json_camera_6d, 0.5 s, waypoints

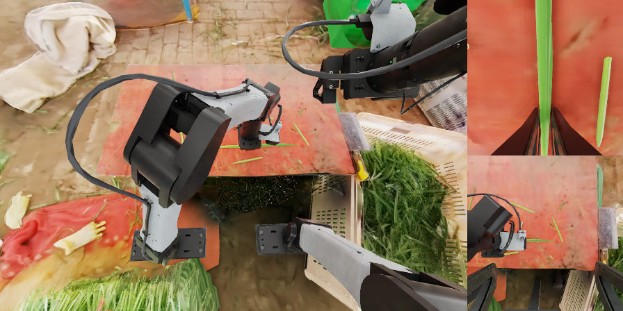R 209 -126 322, -3 -12 99, 100 -6 3, 98. L 47 -38 606, -2 37 93, 6 93 -37, 14. Camera 562, 2 -37 -93
{"right": {"position": [0.209, -0.126, 0.322], "rotation": [-0.060, -0.991, -0.121, 0.998, -0.063, 0.025], "gripper": 0.098}, "left": {"position": [0.047, -0.038, 0.606], "rotation": [0.998, -0.048, 0.045, 0.061, 0.927, -0.371], "gripper": 0.014}}

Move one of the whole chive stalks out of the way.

{"right": {"position": [0.209, -0.126, 0.322], "rotation": [-0.060, -0.991, -0.121, 0.998, -0.063, 0.025], "gripper": 0.098}, "left": {"position": [0.045, -0.037, 0.606], "rotation": [0.998, -0.048, 0.045, 0.061, 0.925, -0.374], "gripper": 0.012}}
